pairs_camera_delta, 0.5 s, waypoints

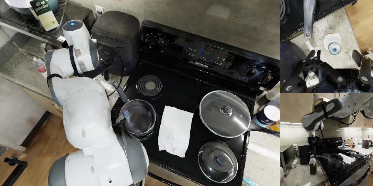R -227 -74 914, 0 46 89, -76 57 -29, 75. Camera 979, 0 -46 -89

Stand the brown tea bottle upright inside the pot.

position x=-1 y=+21 z=+47 rotation rx=+0.0 ry=+0.0 rz=-0.1 grip=-1
